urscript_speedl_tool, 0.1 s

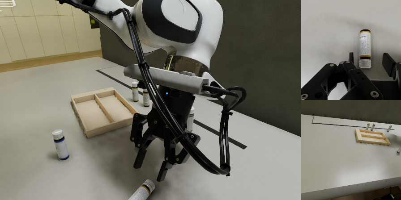R -5 275 257, -35 80 -49, -81 0 58, 52. Camera 334, -1 44 90, 100 1 0

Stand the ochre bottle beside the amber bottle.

speedl(in_tool([-0.008, -0.002, 0.002, 0.00, 0.00, 0.00]), a=5)
rq_move(105)
